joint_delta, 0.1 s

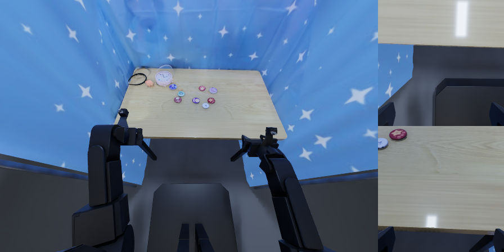R joints 22 8 -7 -111 -10 4 30, 442 -266 119, 86 0 -50, 0 -100 -1, 82. L joints -4 -4 13 112 9 -10 -89, 442 273 120, 34 0 -94, 1 -100 0, 80. Torso joints 32. Base. Camera 218 27 612, 50 -1 -87, -1 -100 1

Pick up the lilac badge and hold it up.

L500500500500500500500499 B510500500
